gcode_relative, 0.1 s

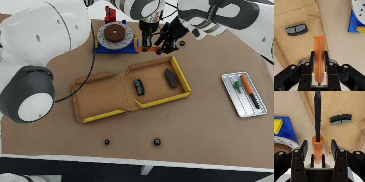R 574 -84 184, -6 50 -86, -99 -10 0, 49. L 571 -27 188, 0 4 -100, 100 9 0, 22. Camera -9 7 837, 49 -1 -87, 4 -100 4

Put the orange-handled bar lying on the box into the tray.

T1 G91 G1 X-0.2 Y0.2 Z-0.6 A0.0 B0.0 C0.0 S45.8
T2 G91 G1 X0.0 Y0.0 Z0.0 A0.0 B0.0 C0.0 S0.0
